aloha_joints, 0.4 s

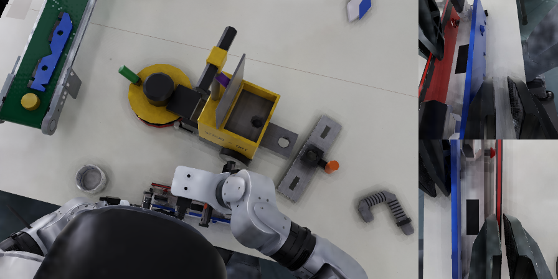R joints -35 -28 54 -29 -14 67 57, 181 6 41, 2 48 -88, 100 3 3, 5. L joints 10 43 -31 -6 12 -22 -35, 119 36 20, 18 -84 -51, -96 -3 -28, 12. Camera 83 -36 761, 27 7 -96, 24 -97 0
[0.169, 0.752, -0.541, -0.109, 0.207, -0.382, -0.616, 0.14, -0.604, -0.494, 0.941, -0.499, -0.253, 1.172, 0.987, 0.06]

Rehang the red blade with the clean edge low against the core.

[0.162, 0.743, -0.546, -0.105, 0.214, -0.377, -0.616, 0.13, -0.581, -0.491, 0.973, -0.522, -0.259, 1.191, 0.976, 0.00]
